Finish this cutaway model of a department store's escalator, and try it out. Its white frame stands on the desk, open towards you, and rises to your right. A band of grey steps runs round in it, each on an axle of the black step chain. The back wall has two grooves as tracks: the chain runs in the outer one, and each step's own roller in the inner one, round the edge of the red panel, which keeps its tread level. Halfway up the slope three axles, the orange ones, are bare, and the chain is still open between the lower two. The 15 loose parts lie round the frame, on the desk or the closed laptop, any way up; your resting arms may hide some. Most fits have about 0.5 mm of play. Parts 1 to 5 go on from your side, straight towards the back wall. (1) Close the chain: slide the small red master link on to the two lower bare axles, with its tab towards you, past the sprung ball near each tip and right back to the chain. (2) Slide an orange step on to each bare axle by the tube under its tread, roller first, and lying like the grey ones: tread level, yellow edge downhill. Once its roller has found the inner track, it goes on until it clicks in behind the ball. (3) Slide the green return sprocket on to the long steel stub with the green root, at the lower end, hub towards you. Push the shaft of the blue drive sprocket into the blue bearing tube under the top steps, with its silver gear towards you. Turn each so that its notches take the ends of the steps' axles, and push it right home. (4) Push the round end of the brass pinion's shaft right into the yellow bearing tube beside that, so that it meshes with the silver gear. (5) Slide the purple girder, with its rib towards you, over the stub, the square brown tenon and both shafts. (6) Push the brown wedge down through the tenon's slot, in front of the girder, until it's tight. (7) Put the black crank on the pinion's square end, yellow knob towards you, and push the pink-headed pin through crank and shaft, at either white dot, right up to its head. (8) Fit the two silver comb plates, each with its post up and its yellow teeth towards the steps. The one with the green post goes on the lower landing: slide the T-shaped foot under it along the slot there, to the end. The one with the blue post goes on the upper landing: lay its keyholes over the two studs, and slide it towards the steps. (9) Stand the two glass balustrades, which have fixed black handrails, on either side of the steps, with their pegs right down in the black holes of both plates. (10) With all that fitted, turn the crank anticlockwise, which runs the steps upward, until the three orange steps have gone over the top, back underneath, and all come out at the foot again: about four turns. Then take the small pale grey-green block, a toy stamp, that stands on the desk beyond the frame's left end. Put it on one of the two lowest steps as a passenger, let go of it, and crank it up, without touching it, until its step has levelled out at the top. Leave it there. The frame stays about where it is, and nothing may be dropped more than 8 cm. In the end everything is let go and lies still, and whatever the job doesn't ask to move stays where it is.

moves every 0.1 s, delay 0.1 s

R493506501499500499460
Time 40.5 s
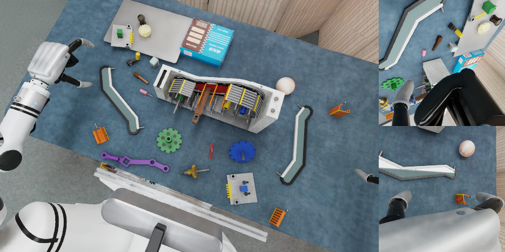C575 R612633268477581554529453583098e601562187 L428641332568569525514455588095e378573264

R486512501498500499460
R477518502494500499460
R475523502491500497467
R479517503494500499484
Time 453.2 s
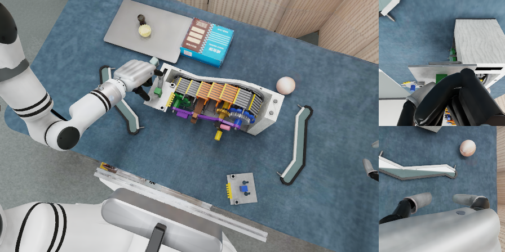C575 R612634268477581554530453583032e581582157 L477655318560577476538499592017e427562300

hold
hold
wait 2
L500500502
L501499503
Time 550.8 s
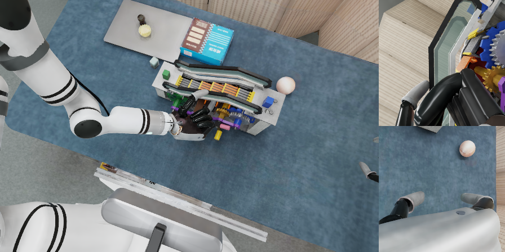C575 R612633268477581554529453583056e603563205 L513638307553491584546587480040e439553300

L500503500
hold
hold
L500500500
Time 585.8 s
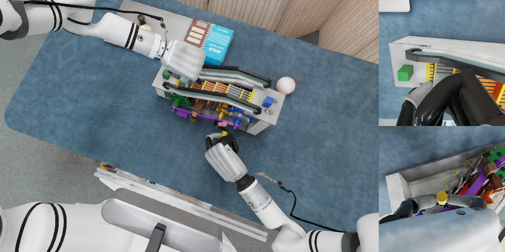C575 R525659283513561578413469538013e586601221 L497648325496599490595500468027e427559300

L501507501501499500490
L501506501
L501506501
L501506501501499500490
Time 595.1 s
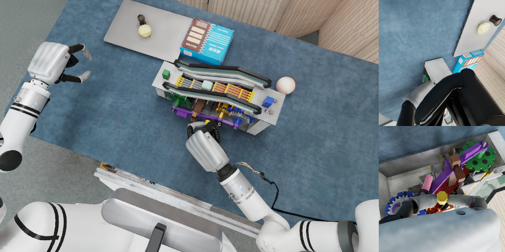C575 R511651289513561578413469538013e584601227 L428641331568569525514455588030e376574260

R495515502
R498515501
R500514500
R502515498
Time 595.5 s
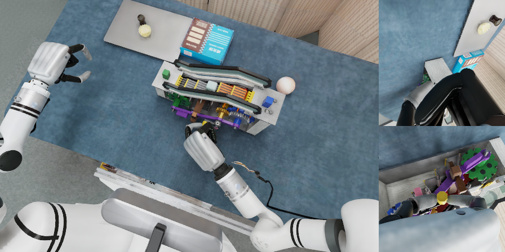C575 R511656290513560579413468538013e581605226 L428641331568569525514455588030e376574260

R504516497
R507517496
R510516495
R512513494
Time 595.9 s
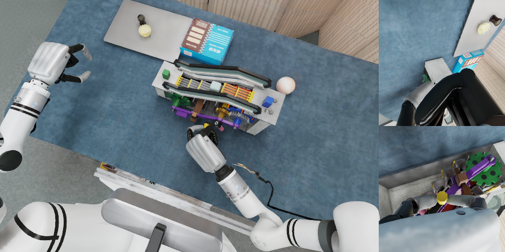C575 R513660289512560579413468538013e579607225 L428641331568569525514455588030e376574260

R514512493
R514508493
R515505492
R516501493
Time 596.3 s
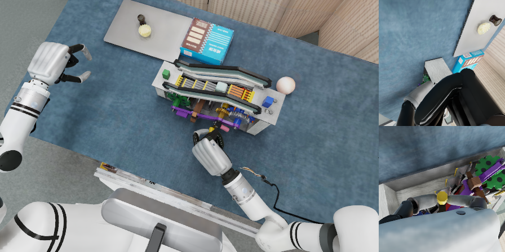C575 R518663286512561579413468538013e581607223 L428641331568569525514455588030e376574260

R515499493
R514496494
R513493494
R512490495
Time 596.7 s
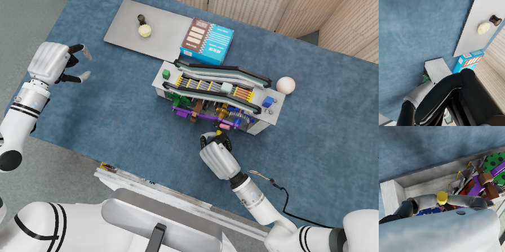C575 R523662284512561578413469538013e584604222 L428641331568569525514455588030e376574260

R510488496
R507487497
R504486498
R502488500
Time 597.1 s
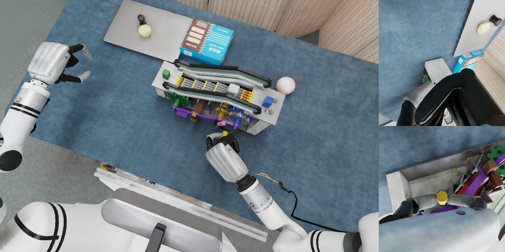C575 R526657283513561578413469539013e587600221 L428641331568569525514455588030e376574260

R500491501e507491497
R499494501e505494496
R499495500
R499497501
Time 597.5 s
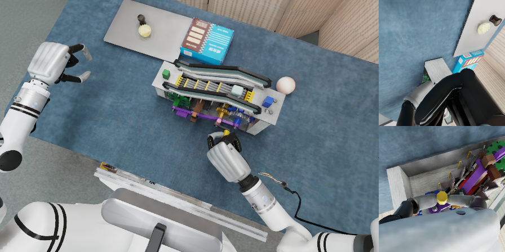C575 R526654283513561578413469539013e589597221 L428641331568569525514455588030e376574260

hold
hold
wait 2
R499499500500499500520
R499499500500499500520
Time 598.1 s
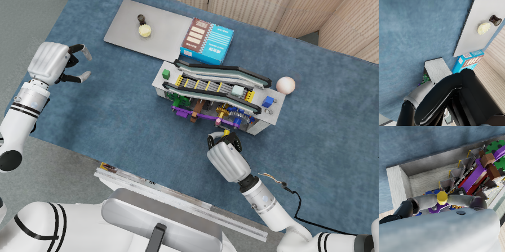C575 R526654283513561578413469538014e589597221 L428641331568569525514455588030e376574260

R499499501500500500509
hold
hold
hold
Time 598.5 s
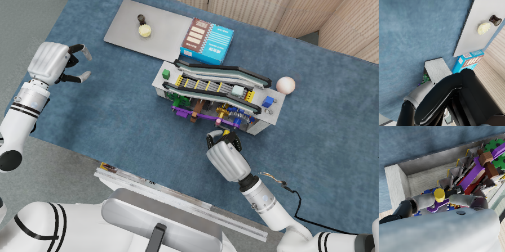C575 R526653283513561578413469538021e590596221 L428641331568569525514455588030e376574260

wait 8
R498491497
R496482494
R504475491499502503500
R512473489498504506500
R524481490498507510500
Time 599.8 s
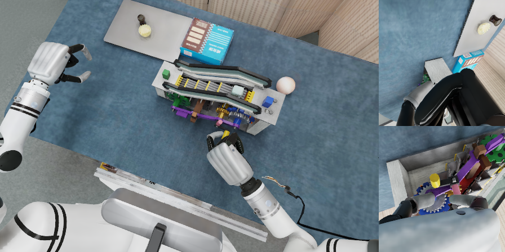C575 R527644280512563577415466541021e593592219 L428641331568569525514455588030e376574260

R533491492497509513500
R527496495498507508500
R526496496499507508500
R531496494497508512500
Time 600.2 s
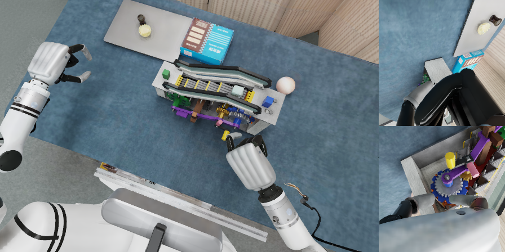C575 R537641278510567573425457550021e596589214 L428641331568569525514455588030e376574260

R527497496498507508500
R528497496498507508500
R532497494497508512500
R528497496499507508500e503495484
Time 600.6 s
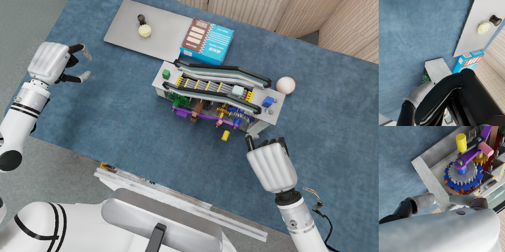C575 R550640276506573568441447561021e598587209 L428641331568569525514455588030e376574260

R527498496499507508500e503495484
R532497495497508511500
R528497496498507507500
R528496496498507508500
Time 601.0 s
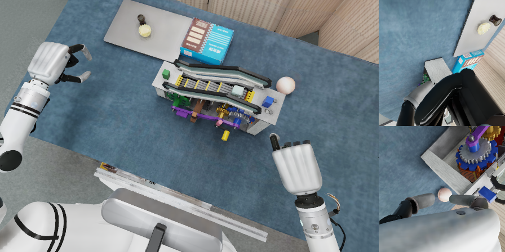C575 R561639275503576565454443568022e599584204 L428641331568569525514455588030e376574260

R532496495497509512500
R528496496498508507500
R527497496498507508500
R532496495498508512500
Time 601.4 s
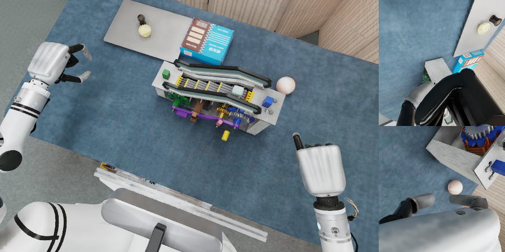C575 R571638273497579561470441575022e601580201 L428641331568569525514455588030e376574260

R528496496499507508500
R527496496498507508500
R532496495497509511500
R528497495498508507500
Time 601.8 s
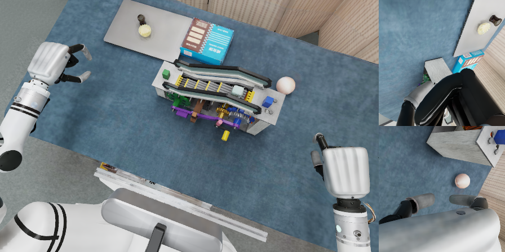C575 R583636272491581559489441580022e602576199 L428641331568569525514455588030e376574260

R527497495498507508500
R532496495497508512500
R528497496497507508500
R525497495498506507500
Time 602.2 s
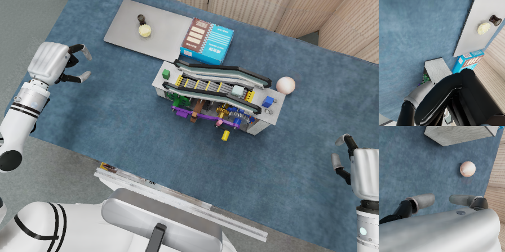C575 R595635271486582556505444583022e602570197 L428641331568569525514455588030e376574260

R525497495498507509500
R528497495497507508500
R516498498498504505500
R513498499499503503500
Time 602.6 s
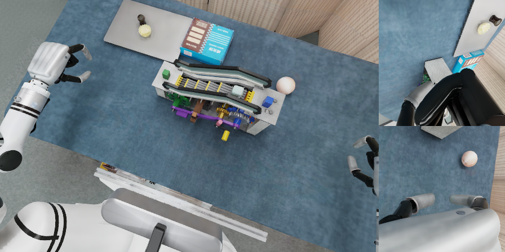C575 R603634269482582555518448584022e603566196 L428641331568569525514455588030e376574260

R512498499499503504500
R514497498499503503500
R511497499500503503500
R509498500500502503500
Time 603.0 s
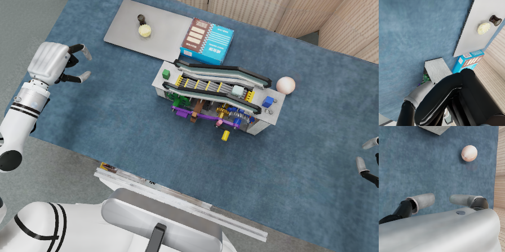C575 R608634269479581554524450583022e603563196 L428641331568569525514455588030e376574260

R508499500499502503500
R509498499499502502500
R508498500500502502500
R506498500500501502500
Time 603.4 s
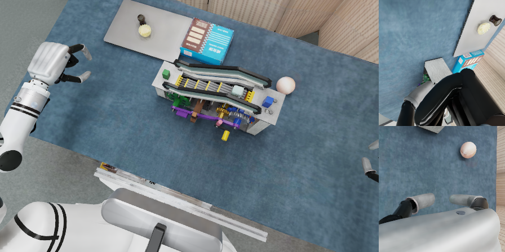C575 R611634268477581554529453583022e603562196 L428641331568569525514455588030e376574260

R504499500
R502499500
hold
hold
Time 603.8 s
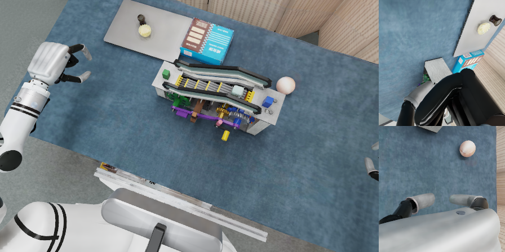C575 R612633268476581554530453583022e603561196 L428641331568569525514455588030e376574260

hold
hold
hold
hold
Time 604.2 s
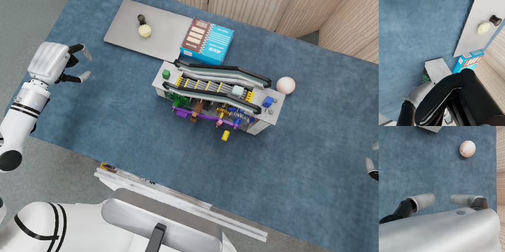C575 R612633268476581554530453583022e603561196 L428641331568569525514455588030e376574260

hold
hold
hold
hold
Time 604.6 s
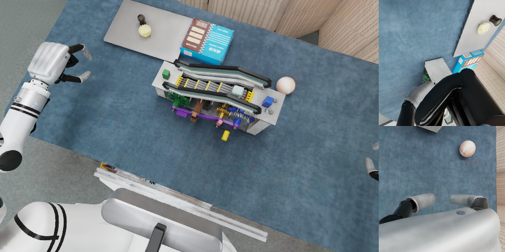C575 R612633268476581554530453583022e603561196 L428641331568569525514455588030e376574260

hold
hold
hold
hold
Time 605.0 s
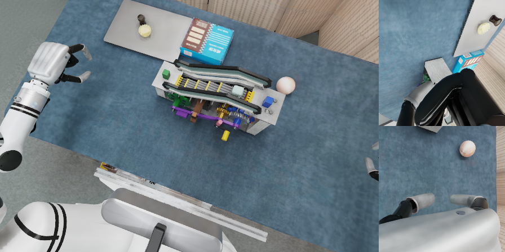C575 R612633268476581554530453583022e603561196 L428641331568569525514455588030e376574260

done
